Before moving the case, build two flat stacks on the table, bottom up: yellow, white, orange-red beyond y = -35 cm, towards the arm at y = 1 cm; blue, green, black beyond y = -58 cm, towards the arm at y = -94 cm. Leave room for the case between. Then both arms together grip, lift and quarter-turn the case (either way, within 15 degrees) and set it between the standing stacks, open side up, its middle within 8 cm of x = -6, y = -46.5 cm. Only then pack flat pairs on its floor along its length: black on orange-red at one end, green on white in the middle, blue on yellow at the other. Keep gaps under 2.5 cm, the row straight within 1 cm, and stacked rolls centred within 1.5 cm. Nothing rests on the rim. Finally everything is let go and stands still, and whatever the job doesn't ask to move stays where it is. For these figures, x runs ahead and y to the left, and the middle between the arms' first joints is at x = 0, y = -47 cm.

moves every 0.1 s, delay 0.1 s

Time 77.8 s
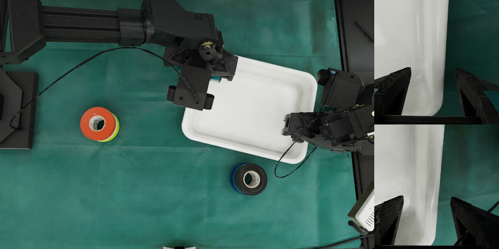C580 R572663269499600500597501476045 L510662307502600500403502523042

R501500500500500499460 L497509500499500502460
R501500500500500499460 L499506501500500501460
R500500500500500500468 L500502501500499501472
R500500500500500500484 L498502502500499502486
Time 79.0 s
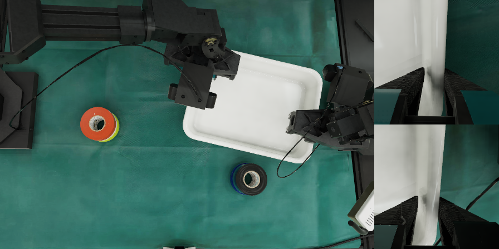C580 R573654270499600500597501477016 L510654306501600499402501522016

R498468515500484501490 L488451479501483495490
R497482511500488501490 L491466484501487495490
R493486510500488501490 L489471482501487495490
R489487511500485501490 L484474476500484495490
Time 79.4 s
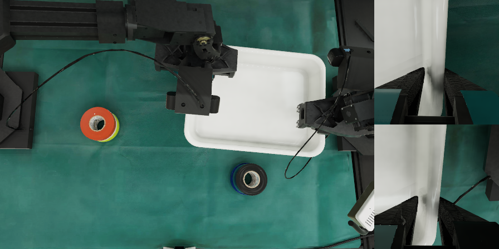C580 R573646274499600500600501494017 L505646300501600500400501505015

R489489509500488501490 L487476479500487495490
R487491510500488501490 L486480478500486495490
R484491512500485501490 L482483474500484496490
R486492510500488501490 L486484478500487496490
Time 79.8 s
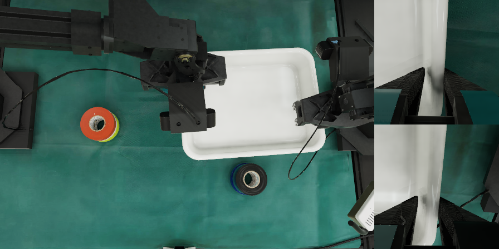C580 R570644278499600500599501513017 L498643291501600500401501487015

R484493511500488500490 L486486477500487496490
R482494513501485500490 L483488472499484497490
R484495511501488500490 L487489477499486497490
R482496511501487501490 L487491475499486497490
